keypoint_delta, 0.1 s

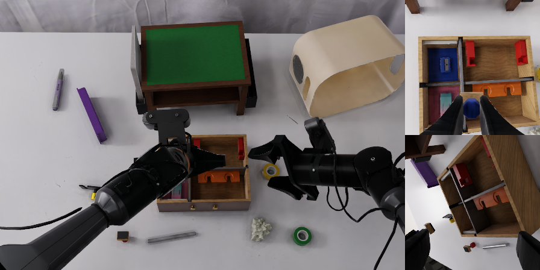R 125 815 338, -73 62 29, 50 77 -40, 79. L -31 793 349, 14 87 47, 99 -14 -3, 14. Camera 972, 0 89 45, 100 0 0

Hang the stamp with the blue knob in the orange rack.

R500500500498496502502503499 L517523499476508492503502490
